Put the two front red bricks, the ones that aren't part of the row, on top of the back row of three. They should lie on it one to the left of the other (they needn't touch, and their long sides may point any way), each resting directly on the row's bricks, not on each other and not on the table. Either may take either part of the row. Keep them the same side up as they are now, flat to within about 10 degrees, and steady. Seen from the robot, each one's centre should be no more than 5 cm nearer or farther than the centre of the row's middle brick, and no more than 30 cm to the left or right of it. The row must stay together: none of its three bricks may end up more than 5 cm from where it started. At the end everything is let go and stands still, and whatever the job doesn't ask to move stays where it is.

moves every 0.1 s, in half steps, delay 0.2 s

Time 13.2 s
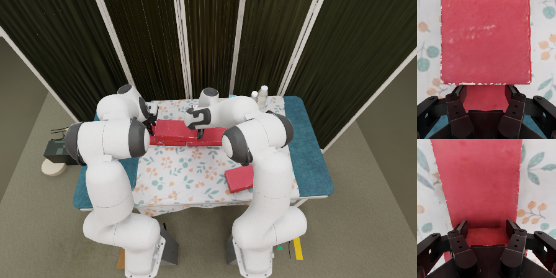C558 R487767427483598499496498400060e536637339 L423761429518598501498501400059e430632334

R477500513503496505500 L533530503497498495500
R477500513503496505500 L533526503497498495500
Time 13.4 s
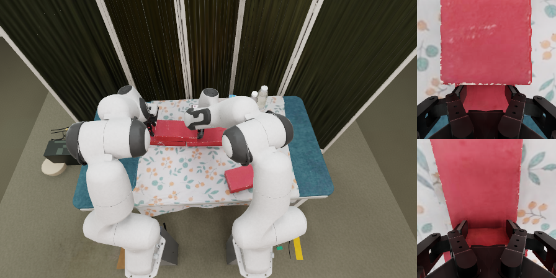C558 R487767428483598499496499400060e536638339 L423762429518598501498501400059e430632334

R478500511503496505500 L533522503497500495500
R478500511503496505500 L533520503497500495500
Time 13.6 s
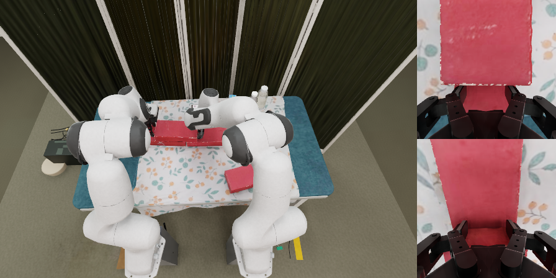C558 R487767428483598499495499400060e536638339 L423763429518598501499501400059e430633335

R478500511503496505500 L533518503497500495500
R478500511503496505500 L533516503497498495500
